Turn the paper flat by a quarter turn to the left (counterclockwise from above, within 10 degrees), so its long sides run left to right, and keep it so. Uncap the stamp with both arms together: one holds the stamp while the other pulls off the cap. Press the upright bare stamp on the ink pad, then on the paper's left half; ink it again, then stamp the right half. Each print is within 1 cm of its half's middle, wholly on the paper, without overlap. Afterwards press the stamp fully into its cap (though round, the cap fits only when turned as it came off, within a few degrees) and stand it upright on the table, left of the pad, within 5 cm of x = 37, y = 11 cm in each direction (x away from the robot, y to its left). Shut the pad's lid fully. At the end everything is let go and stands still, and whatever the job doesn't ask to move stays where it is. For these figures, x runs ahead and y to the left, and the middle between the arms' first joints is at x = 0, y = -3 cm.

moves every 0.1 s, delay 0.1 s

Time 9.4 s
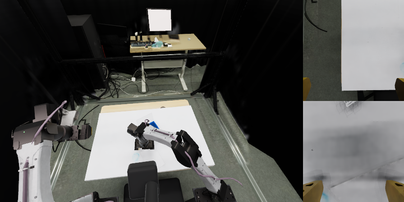C548 R484713338499600499600501503069 L408640326502589545600494506094

R508516496497499498500
R509516495497499498500
R511516494496499497500
R510514494496499498500
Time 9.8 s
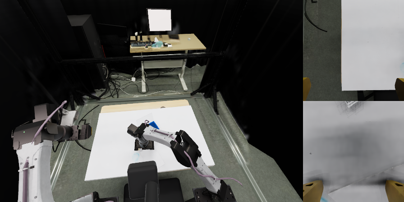C548 R485715338500600499600500503069 L408640326502589545600494506094

R509512495497499498500
R509511495497499498500
R509510495497499498500
R509510495497499498500
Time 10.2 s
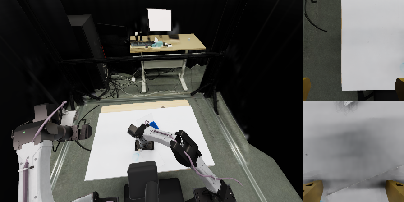C548 R485716338500600499600500503069 L408640326502589545600494506094

R509510495497499498500
R509509495497499498500
R509509495497499498500
R507508493497491498500
R505508490497482498500
R506508487497475498500
